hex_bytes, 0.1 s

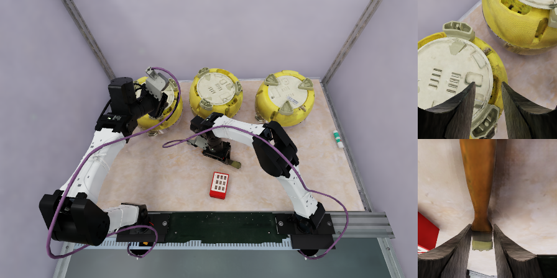R 43 830 369, 10 99 -5, 41 1 91, 24. L -190 582 500, 48 40 78, 76 27 -59, 30. Camera 852, -3 87 50, 100 4 0

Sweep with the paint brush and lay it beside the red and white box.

802807804800800800FFF800800800800800800A94
